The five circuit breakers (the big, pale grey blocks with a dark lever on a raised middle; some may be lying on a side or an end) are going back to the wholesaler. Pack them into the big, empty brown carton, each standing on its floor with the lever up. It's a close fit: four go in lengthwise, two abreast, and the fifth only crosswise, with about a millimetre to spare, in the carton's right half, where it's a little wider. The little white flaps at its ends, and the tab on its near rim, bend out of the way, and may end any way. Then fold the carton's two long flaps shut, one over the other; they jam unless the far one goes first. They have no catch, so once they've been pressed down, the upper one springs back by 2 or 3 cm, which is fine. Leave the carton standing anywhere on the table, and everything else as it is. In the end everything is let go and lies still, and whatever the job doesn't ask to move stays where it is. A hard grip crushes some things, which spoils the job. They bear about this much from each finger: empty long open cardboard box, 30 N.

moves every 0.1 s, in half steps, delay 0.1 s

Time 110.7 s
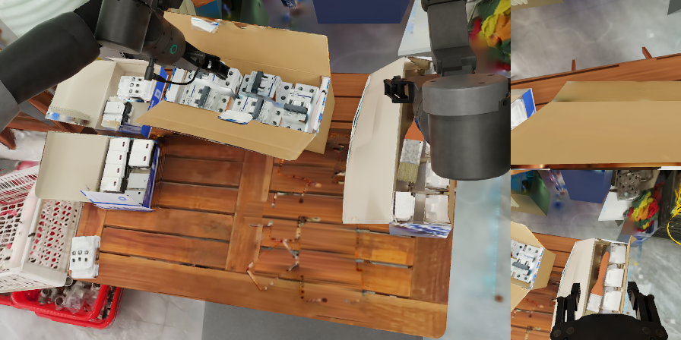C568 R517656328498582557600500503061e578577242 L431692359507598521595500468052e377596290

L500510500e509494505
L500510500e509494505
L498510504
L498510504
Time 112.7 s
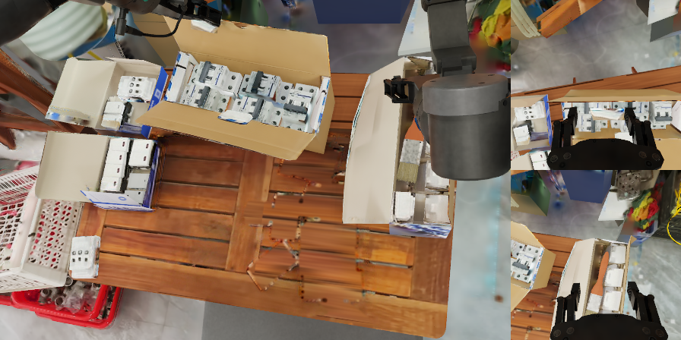C568 R517656328498582557600500503061e578577242 L439657366511593535595501468061e370584292

L518514548
L503536513
L491558486
L491548482
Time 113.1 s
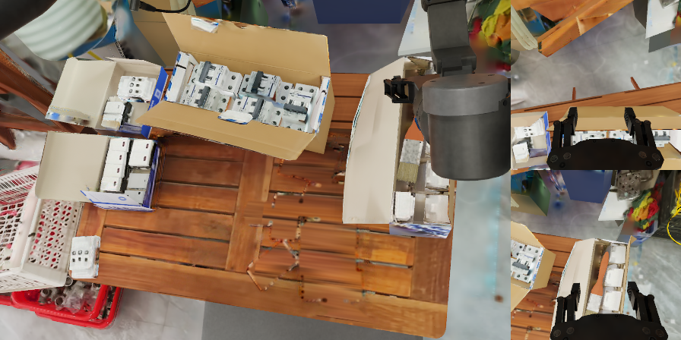C568 R517656328498582557600500503061e578577242 L442661373512592537595500468061e377585294

L487520464495500502500
L481502445495500502500
L477510432
L478518433
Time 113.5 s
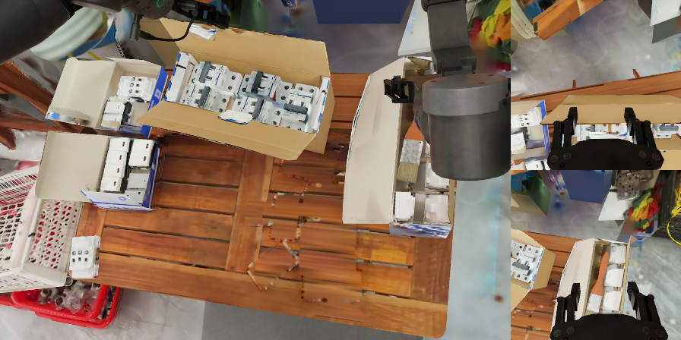C568 R517656328498582557600500503061e578577242 L439665366510593534595501469061e373588292

L485516454
L488528458
L484540452
L483536458
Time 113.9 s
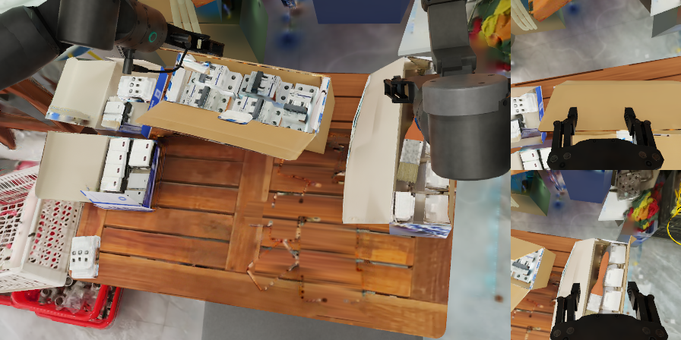C568 R517656328498582557600500503061e578577242 L436668357511593534595500468061e365590288

L487544469
L489556474
L490564470e498536483
L494554481e503534486
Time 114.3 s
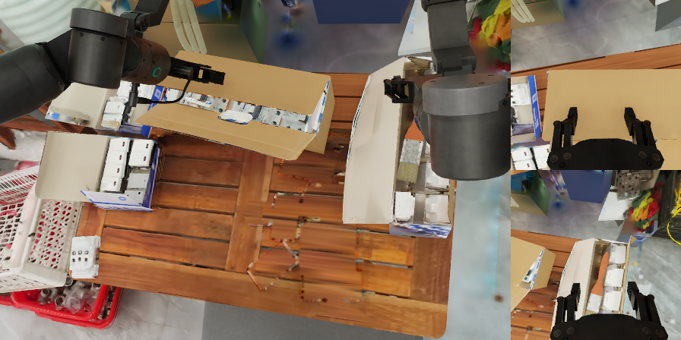C568 R517656328498582557600500503061e578577242 L433679349511593534595501468061e362594284

L498544490
L498538495
L497522496
L497510496
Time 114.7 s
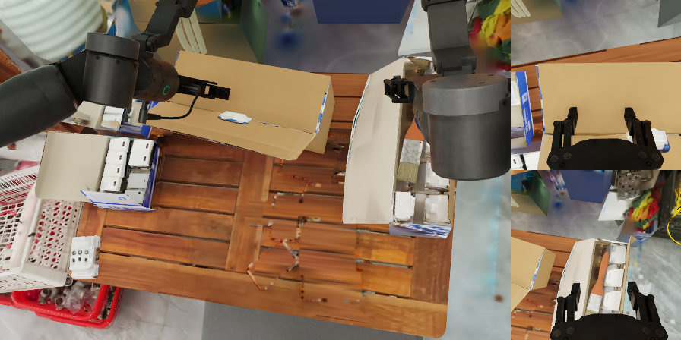C568 R517656328498582557600500503061e578577242 L433687348511593534595500468061e362598283

L498476495
L497450489504500497500
L494422486509500496500
L491412478512500495500
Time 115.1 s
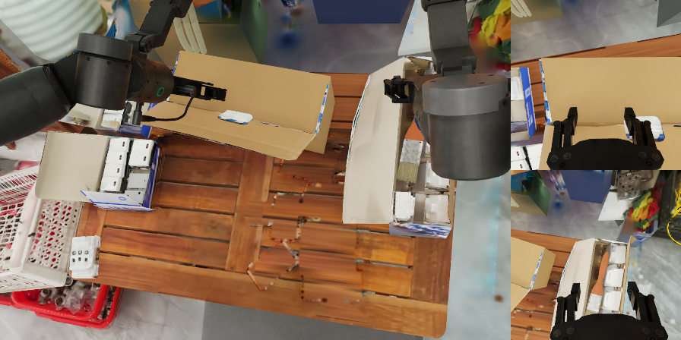C568 R517656328498582557600500503061e578577242 L432681345511593535595500468061e359597281

L488428462514502494500
L484448449516500495500e444498451
L484470449511500497500e456504455
L485482441509502496500
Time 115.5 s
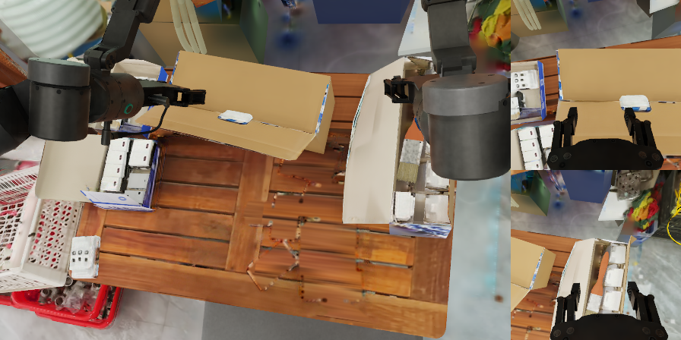C568 R517656328498582557600500503061e578577242 L429668338514589544595501469061e349594274

L478486442511500497500
L481492441509500496500
L488498462
L491504469503502499500
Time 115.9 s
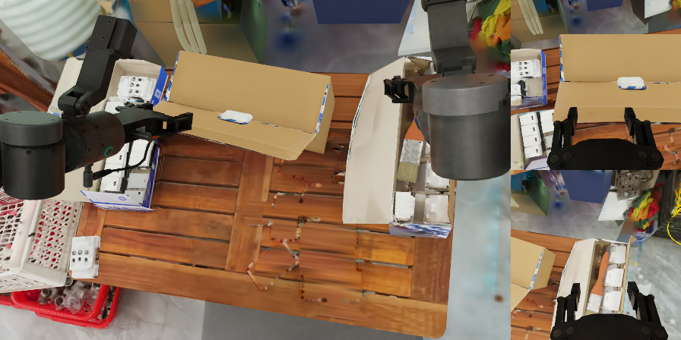C568 R517656328498582557600500503061e578577242 L426665328517584551595500469061e341593266

L490504470
L491508466501500498500
L491506473
L494506477503502499500
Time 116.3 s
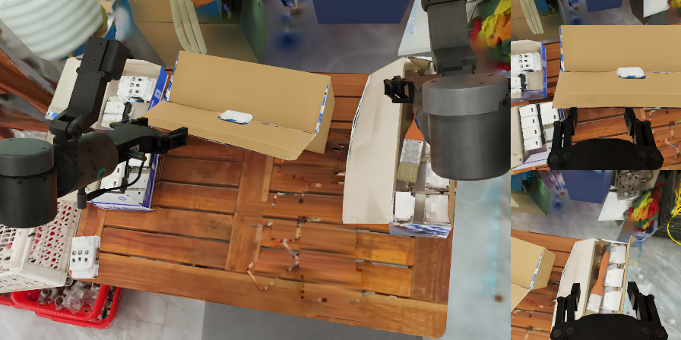C568 R517656328498582557600500503061e578577242 L424665323517583553595500469061e338592262

L496506482
L494506481
L493504483
L495504484503500499500
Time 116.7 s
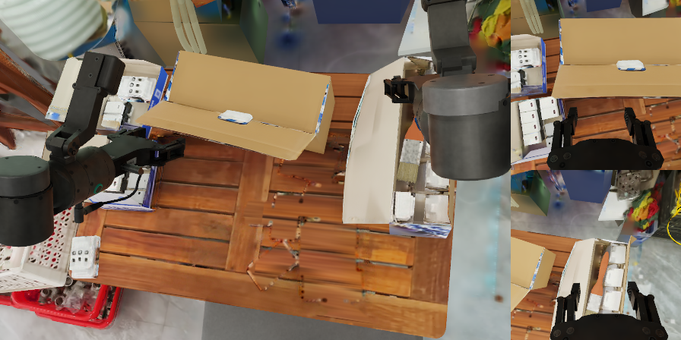C568 R517656328498582557600500503061e578577242 L423666320518582554595500468061e337592260

L497504487
L498504490
hold
hold
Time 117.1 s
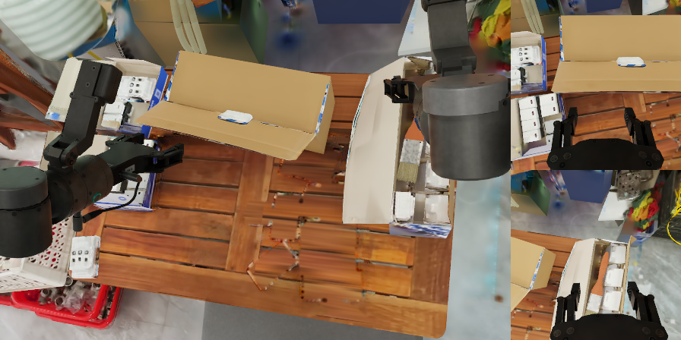C568 R517656328498582557600500503061e578577242 L423666318518581555595500468061e336592259

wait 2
L503530504
L504560509500498500500
L500550504
L505528516
L510516537
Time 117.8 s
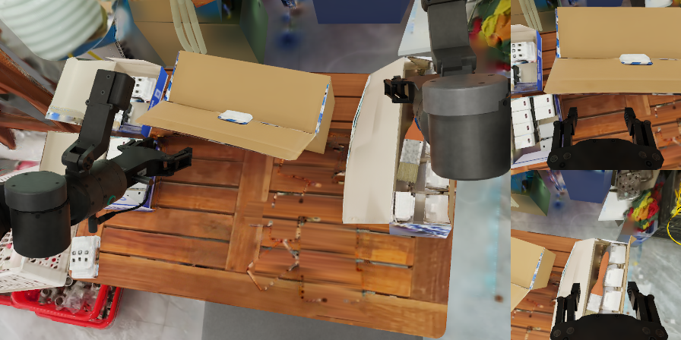C568 R517656328498582557600500503061e578577242 L423674319518582555595500469061e338595260

L515498550489500503500
L515476557481500506500
L521456574486500506500
L520458575485498508500e547502553
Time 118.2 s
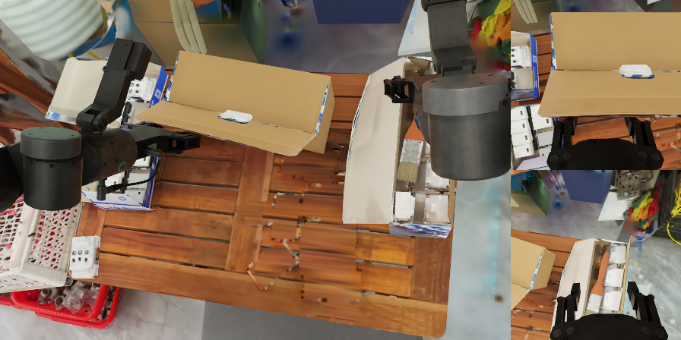C568 R517656328498582557600500503061e578577242 L426674327516588546595499469061e343596267

L514470557491498504500e535504536
L517484558
L519500564
L516498553
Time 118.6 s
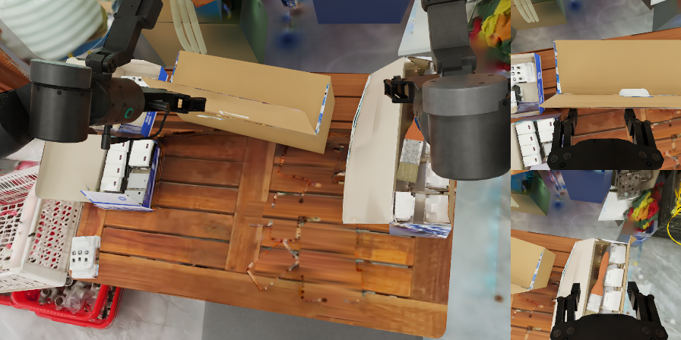C568 R517656328498582557600500503061e578577242 L430670339513591540595500469061e351597275

L514508552494500504500
L517524558487500504500
L516516548490498502500
L509530539495498502500
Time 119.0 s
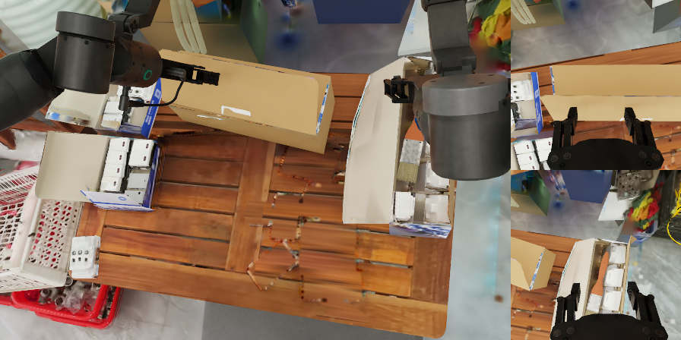C568 R517656328498582557600500503061e578577242 L433673349512593535595500469061e360598281

L511548539495500502500
L507538526
L502530517
L503536515
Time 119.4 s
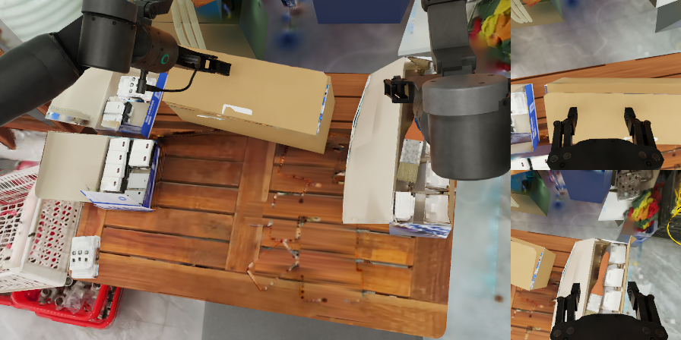C568 R517656328498582557600500503061e578577242 L435680355511594533595500469061e367599285

L503536508e520522497
L500530504e513520496
L502516501
L497512496
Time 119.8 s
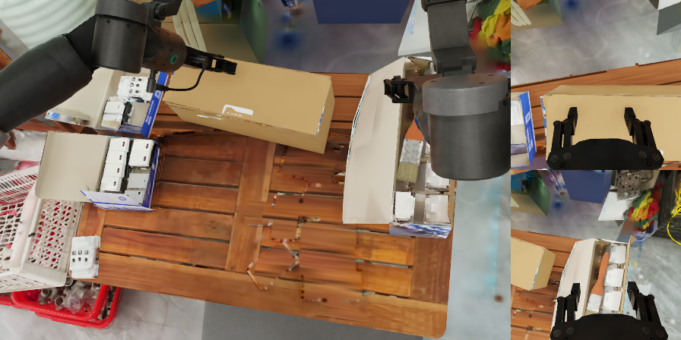C568 R517656328498582557600500503061e578577242 L436685358511594533595500469061e370602285

L495480488
L494446486
L499414475511500497500
L501398467522500493500
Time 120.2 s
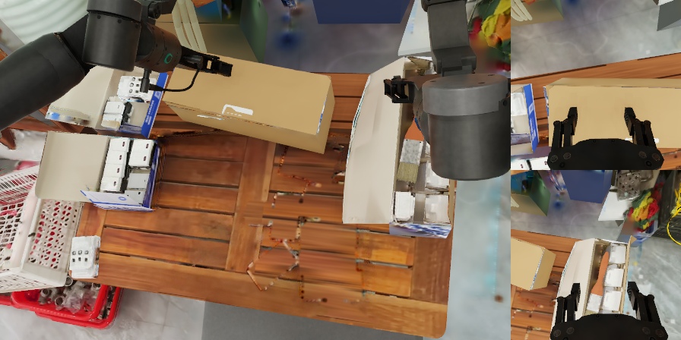C568 R517656328498582557600500503061e578577242 L435681355510594532595500469061e368601285

L501406442525502490500
L500414430531502489500
L500452453519502494500e458508460
L502488479e489510483
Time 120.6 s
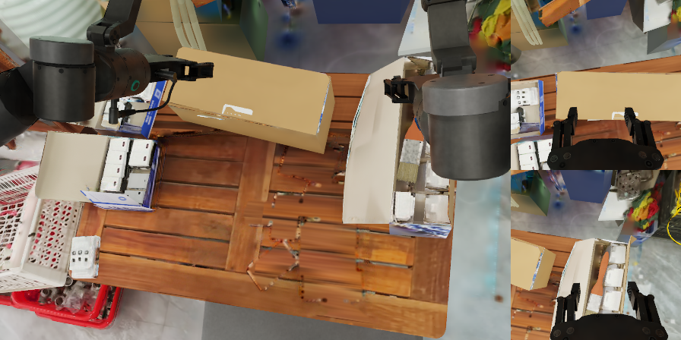C568 R517656328498582557600500503061e578577242 L435662346515586550595500470061e353598277

hold
hold
hold
hold
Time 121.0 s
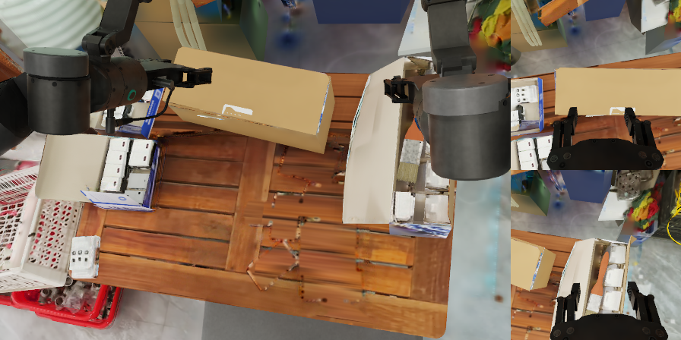C568 R517656328498582557600500503061e578577242 L435660344516585551595500469061e352599275

hold
hold
hold
hold
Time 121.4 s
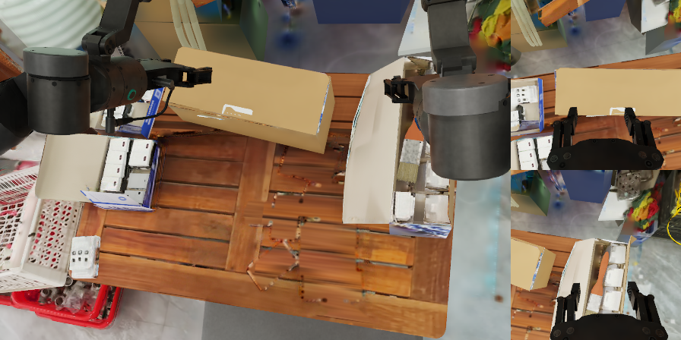C568 R517656328498582557600500503061e578577242 L435660344516585551595500469061e352599275

hold
hold
hold
hold
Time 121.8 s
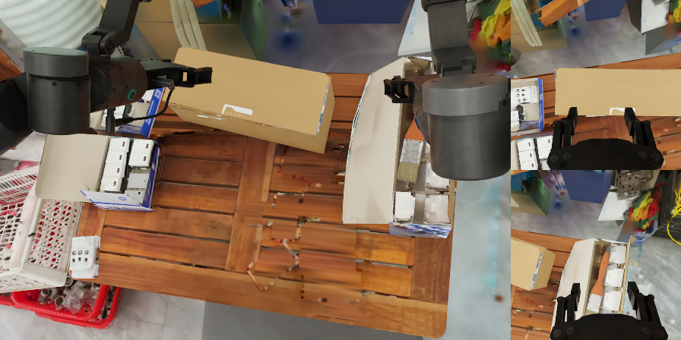C568 R517656328498582557600500503061e578577242 L435660344516585551595500469061e352599275

hold
hold
hold
hold
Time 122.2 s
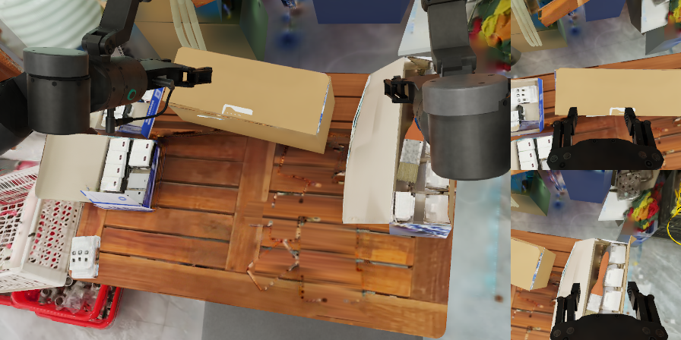C568 R517656328498582557600500503061e578577242 L435660344516585551595500469061e352599275

done
